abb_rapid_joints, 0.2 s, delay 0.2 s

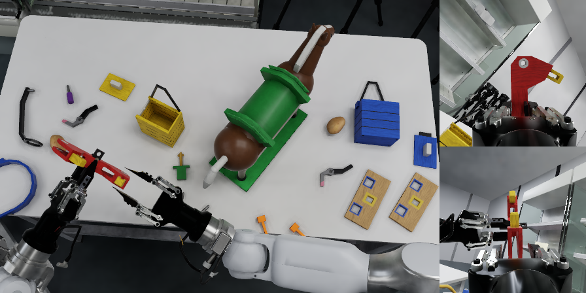R joints 1 51 -73 111 34 29 29, 419 161 237, 42 86 29, 84 -49 24, 44. L joints 89 -61 -51 -126 -82 19 22, 445 219 275, 83 -50 24, -52 -54 66, 26. Camera 184 -41 1081, 35 1 -94, 4 -100 0
T_ROB_R: MoveAbsJ [0.5,51.0,-72.6,110.9,34.1,28.7,28.8], vmax, fine, tool0;
T_ROB_R: g_MoveTo 44.2;
T_ROB_L: MoveAbsJ [89.4,-61.4,-50.7,-126.4,-82.1,18.8,21.9], vmax, fine, tool0;
T_ROB_L: g_MoveTo 26.0;

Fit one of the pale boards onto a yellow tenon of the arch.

T_ROB_R: MoveAbsJ [-0.4,48.0,-73.4,112.2,32.3,30.3,28.7], vmax, fine, tool0;
T_ROB_R: g_MoveTo 45.4;
T_ROB_L: MoveAbsJ [89.4,-61.4,-50.6,-126.4,-82.1,18.8,21.9], vmax, fine, tool0;
T_ROB_L: g_MoveTo 0.0;
